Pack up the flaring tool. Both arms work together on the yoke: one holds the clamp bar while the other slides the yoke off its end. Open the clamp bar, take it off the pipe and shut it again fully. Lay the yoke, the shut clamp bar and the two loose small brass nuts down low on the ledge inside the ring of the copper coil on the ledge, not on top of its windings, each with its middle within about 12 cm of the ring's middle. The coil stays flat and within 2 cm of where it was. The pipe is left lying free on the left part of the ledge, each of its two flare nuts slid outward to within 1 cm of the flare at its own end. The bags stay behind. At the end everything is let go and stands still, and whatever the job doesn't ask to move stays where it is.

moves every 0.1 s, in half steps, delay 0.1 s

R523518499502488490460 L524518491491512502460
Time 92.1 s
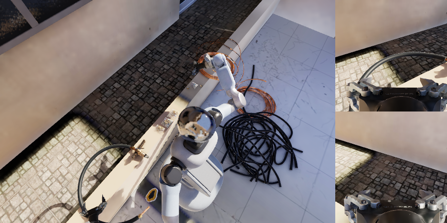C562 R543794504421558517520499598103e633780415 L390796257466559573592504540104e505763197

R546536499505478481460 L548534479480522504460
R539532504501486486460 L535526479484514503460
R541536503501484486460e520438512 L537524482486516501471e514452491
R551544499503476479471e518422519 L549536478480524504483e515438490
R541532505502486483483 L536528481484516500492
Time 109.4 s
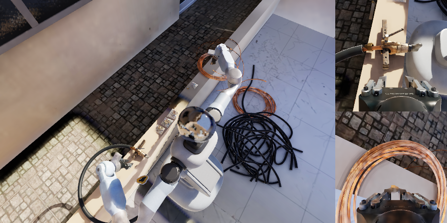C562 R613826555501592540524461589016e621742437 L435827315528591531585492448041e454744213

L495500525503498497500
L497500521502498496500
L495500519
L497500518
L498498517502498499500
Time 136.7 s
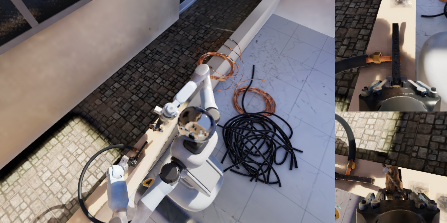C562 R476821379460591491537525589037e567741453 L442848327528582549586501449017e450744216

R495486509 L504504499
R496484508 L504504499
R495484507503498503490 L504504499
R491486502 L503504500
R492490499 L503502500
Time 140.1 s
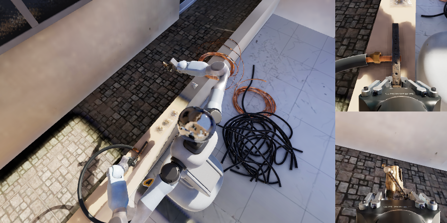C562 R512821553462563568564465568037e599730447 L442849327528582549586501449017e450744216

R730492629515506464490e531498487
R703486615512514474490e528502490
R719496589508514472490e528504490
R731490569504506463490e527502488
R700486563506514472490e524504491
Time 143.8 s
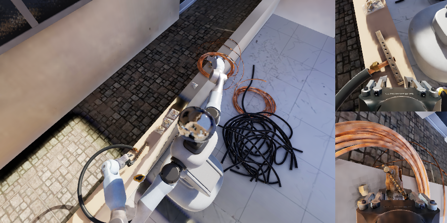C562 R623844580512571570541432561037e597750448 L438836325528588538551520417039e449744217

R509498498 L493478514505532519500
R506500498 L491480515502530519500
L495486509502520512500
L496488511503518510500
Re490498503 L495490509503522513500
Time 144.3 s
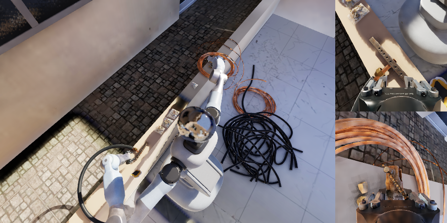C562 R624844579513571570541432561037e597750448 L437833327525591534530526408039e446744219

Re488498505 L495488512503522513500
L495490512503522513500
R496500501 L496492514503524513500
L499492514503520513500
L496494508501510507500
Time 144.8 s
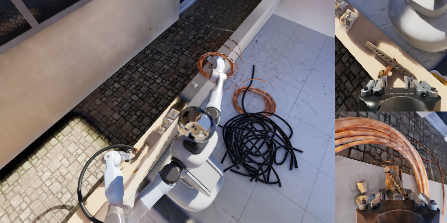C562 R625844579513571570541432561037e596750449 L437832330521593531506530405039e444743222

L498494504
L495496504
L495496504
L496496501
L496496501
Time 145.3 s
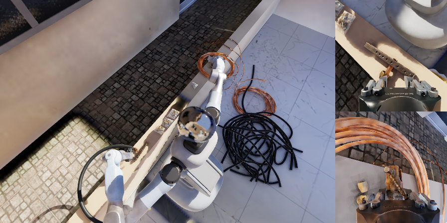C562 R625844579513571570541432561037e596750449 L437832330521593530504530405039e443743223

L497496503
L497498500
L497498500
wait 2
R498500501500500500514 L502500506502514509500
R498500501500500500512 L500502513503528516500
R497476484502500499510 L505500519503530516500
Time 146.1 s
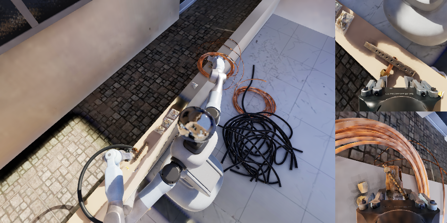C562 R624843580512571570541432561045e598747448 L436832332518594529494531405039e442743224

R495452465 L504500517501528514500
R484458461 L503500513502522512500
R466466474495498507500 L503500513502522512500
R465452492497498505500 L503500513503524513500
R474448500 L504500515502522512500
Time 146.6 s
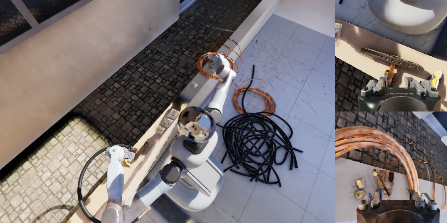C562 R623831575514569571540431560048e607734444 L436832335514595528473530409039e439743227

R479460499 L505500512500518510500
R482472497 L503500510501516507500
R486476499 L504500507502512506500
R485480497 L501500507502510506500
R489486496 L502500506501510504500
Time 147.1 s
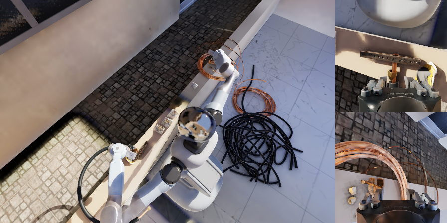C562 R620820577513569571541431560048e610729442 L436832337510596527458529414039e438743229

R489490496 L502502506500508503500
R490494498 L502502506500506503500
R491496495 L503500503
R493500495
R493506495 L502502506501512507500
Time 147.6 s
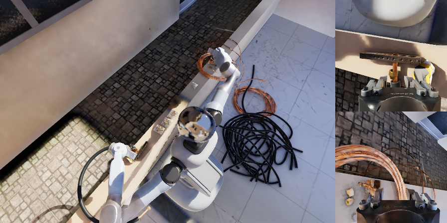C562 R619816577513569571541431560048e610727441 L436832338509596527454528416039e437743230

R495508494 L502502512502522512500
R495508494 L506502513502522512500
R495508494 L504500507501512507500
R495508494 L505500503
R496506495
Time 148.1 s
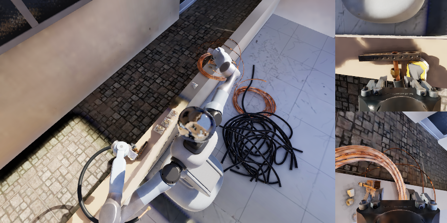C562 R619817577512570571541432560048e610726441 L436832340506596527442525423039e436743231

hold
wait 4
R480498501498498501500e494496502
R424496503498492504500e482488507
R339490500498482510500e466476510
R254488485495470512500e451466512
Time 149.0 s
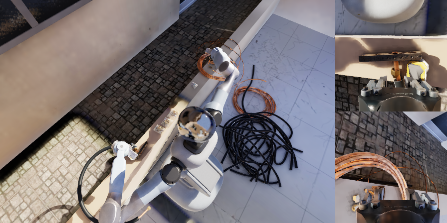C562 R604817576507571570539434564048e606724443 L436832340506596527441525423039e436743231

R183492455490460516500e435460515
R289498461493474511500e456476510
R261504427489470509500e448476509
R175516361482456510500e422470512
R227502385488460510500e435472509
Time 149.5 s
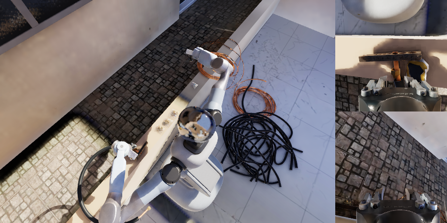C562 R534816560479577560523444580048e592717445 L436832340506596527441525423039e436743231

R236514337484458508500e431478505
R196540240475448505500e407480504
R242518285481454505500e422480502
R288526242478452502500e423488498
R291546149473440496500e402494495
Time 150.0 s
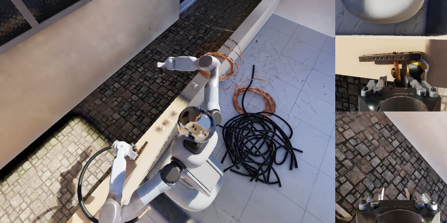C562 R475821513459583536495458591048e570711446 L436832340506596527441525423039e436743231

R327526208479448499500e420492494
R391526201478452495500e426500491
R423534126473442489500e408508485
R438516191478450495500e425502487
R496510224479456494500e437508487
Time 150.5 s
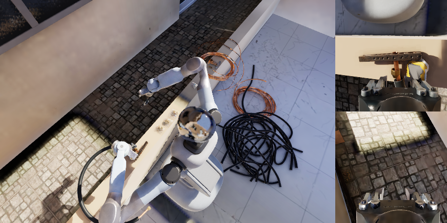C562 R441827425455589494447479582048e550711444 L436832340506596527441525423039e436743231

R527508190478450489500e425514481
R526500248484458493500e439510483
R549496304486466493500e455512486
R563492303486464493500e450514484
R577488292484460493500e447512479
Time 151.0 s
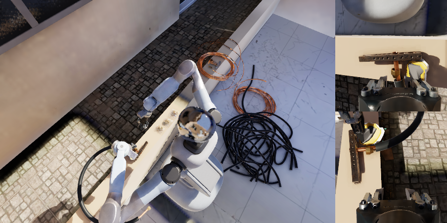C562 R448828373466589471424493565048e538713440 L436832340506596527441525423039e436743231

R554490386492478496500e473508489
R520494458497492500500e492504496
R502496490
R497498500
R496498501
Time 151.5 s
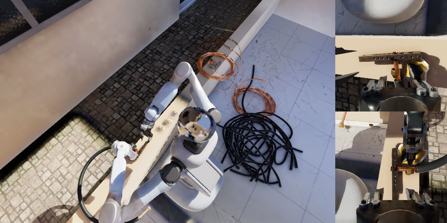C562 R458827352474588461415498553048e530715437 L436832340506596527441525423039e435743232

R496498501
R497498500
hold
R490524488498500501484 L499526506
R482546478497500503484 L497546513
R485554476498500501488e451512475 L502552509
R491532489e467490475 L500530503
R493524495 L501524502
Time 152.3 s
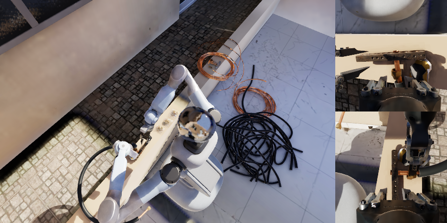C562 R455835347473587460415498553032e524719435 L436839342506596527441525423039e433744235

R489524496 L498526504
R494528489 L503528503
R495522494 L501524502
R493518495 L500518500
R495516497 L500516500e493490511
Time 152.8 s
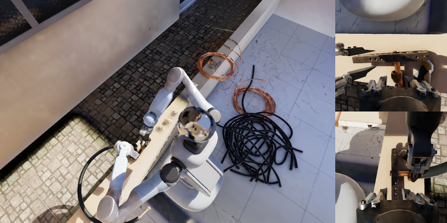C562 R453840345472587460415497553032e520720433 L436844344506596527441525423039e432745237

R497514497 L500514500e493490511
R497512497 L497510500
R497512497 L497510500
R497514497 L498512501
R497510500 L499510498
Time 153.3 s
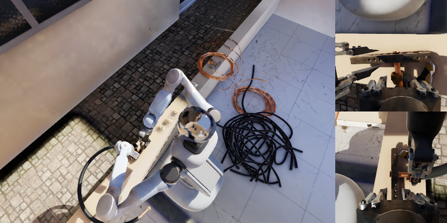C562 R452842344472587460415497553032e518722432 L436847345506596527441525423039e431745239

R498506501 L499504498
hold
hold
hold
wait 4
R500500500498500501468 L500500500500500500461
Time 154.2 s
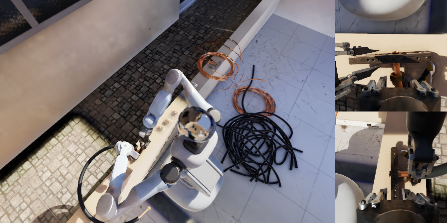C562 R452843344472587460415497553032e517723432 L436847344506596527441525423039e431745239

R500500500498500501468 L500500500500500500461
R501500502500500500479 L500500500500500500473
R501500502500500500484 L500500500500500500475
R501500502500500500484 L500500500500500500475
R501500502500500500484 L500500500500500500475
R501496502489500506490 L500498500
R501494502477498513490 L500494500
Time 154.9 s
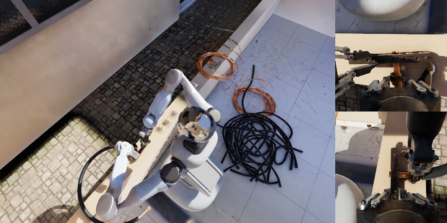C562 R452843344471586459415497553017e519724433 L436847344506596527441525423026e431745239

R504492502471500516490 L500490500
R506492501471500516490 L500488500
R508492506471500516490 L498488501
R510492510470500517490 L498488501
R516496513482500510490 L497490503
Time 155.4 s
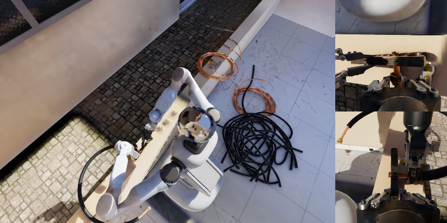C562 R453841345460569440415497553017e530732442 L436846344506596526441525423026e431744239

R521500513494500502490 L495492504
R518500509 L495494504
R517500499 L495494504
R516500494 L495496504e497488505
R516500492 L494496505e497488505
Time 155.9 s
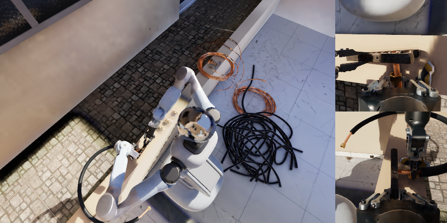C562 R457841348458564436416497554017e537734446 L436845344506596526441525423026e431744239

R515500493 L495498504
R511500491
R510500487 L498500501
R507500484
R507500484
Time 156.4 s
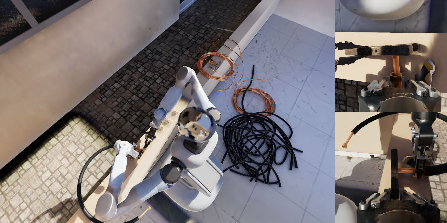C562 R458841347457565437416497554017e538734446 L435845345505596527441525423026e431743239

R505500488
R505500491
R505500491
R505500491
R505500491
R505500493
R503500495
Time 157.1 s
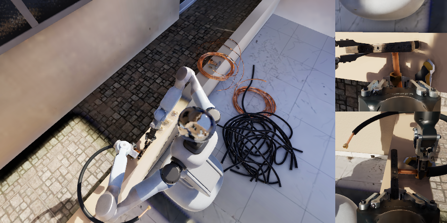C562 R458841346458565437416497553017e537735446 L435845345506596527441525423026e431743240

R503500497
hold
hold
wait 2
R496502495512500493490 L500502500
R495506491524502485490
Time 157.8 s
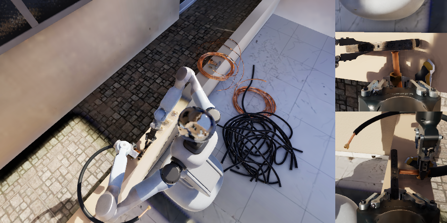C562 R459841345459567438416498554017e534733444 L435845345506596527441525423026e431743240

R495506491530500483490 L500504500
R495506494530500483490 L500504500
R495504497532498482490
R493504498531498485490 L500504500
R490500500518500493490 L515500490
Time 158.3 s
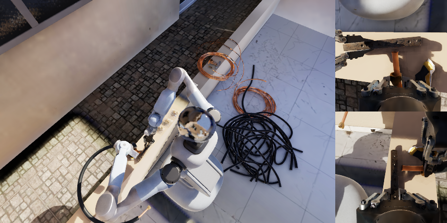C562 R459843343473587459415498553017e522725436 L435845345505596527441525423026e431743239

R491500502507500499490 L529496479
R492500506 L537494472
R492500506 L531496472
R492500506 L520498481
R492500506e496488493 L517498483
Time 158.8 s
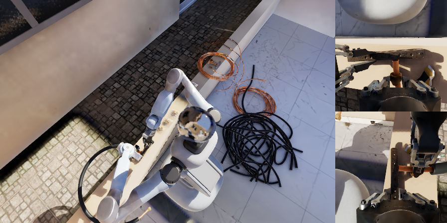C562 R459843343474588461415498552017e519722432 L441844341506596527441525423026e433743235

R494500505e496488493 L516498484
R494500505 L516498484
R494500505 L513498487
R494500505 L508498488
R494500505 L507500489e503492495
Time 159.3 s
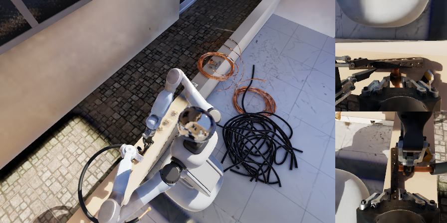C562 R459843343474589462415498552017e518721432 L445844338506596527441525423026e435743232

R494500505 L507502489e502492496
R494500505 L508502488
R494500505 L507502489
R494500505 L504502492
R494500505 L501502494
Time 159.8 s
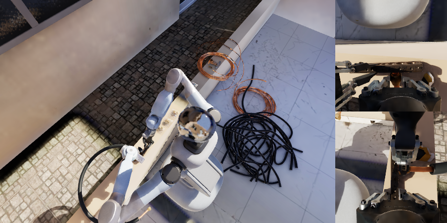C562 R459843343474589462415498552017e518721432 L447844337506596527441525423026e436742231

R494500505 L501502494
R494500505 L501502494
R494500505 L499502496
R494500505
R494500505
R494500505
R494500505
R494500505
R494500505
R494500505
R494500505
R494500505501502502514 L500500500500500500514
R494500505501502502514 L500500500500500500513
R494498505501500502512 L502500499500500500512
hold
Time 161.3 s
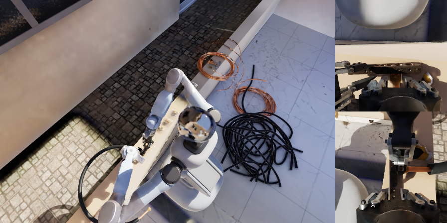C562 R458844343473589462415497553028e518721432 L447844336505596526441525423037e436742231

hold
hold
hold
R496510493 L496472495
R495522488 L493442488
